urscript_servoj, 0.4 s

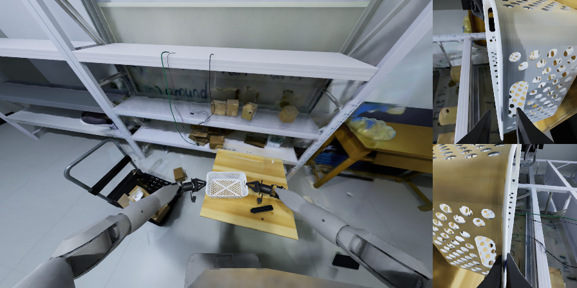R joints -19 -41 55 63 77 36 -44, 533 -162 94, 35 93 -14, 0 15 99, 4. L joints 27 40 -67 -60 -75 -36 -46, 538 135 89, 27 -95 -15, 0 16 -99, 24. Torso joints -380. Base. Camera 157 60 891, 69 -1 -72, 0 -100 1
servoj([-0.3357, -0.7180, 0.9588, 1.1027, 1.3489, 0.6210, -0.7680]) # right
rq_move(243) # right
servoj([0.4756, 0.7015, -1.1608, -1.0441, -1.3034, -0.6197, -0.8099]) # left
rq_move(188) # left
set_torso([-0.380])
set_base([0.000, 0.000, 0.0000])

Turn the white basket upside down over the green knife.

servoj([-0.3362, -0.7176, 0.9612, 1.1032, 1.3526, 0.6197, -0.7624]) # right
rq_move(255) # right
servoj([0.4752, 0.6946, -1.1608, -1.0490, -1.3018, -0.6165, -0.8007]) # left
rq_move(186) # left
set_base([0.000, 0.000, -0.0001])
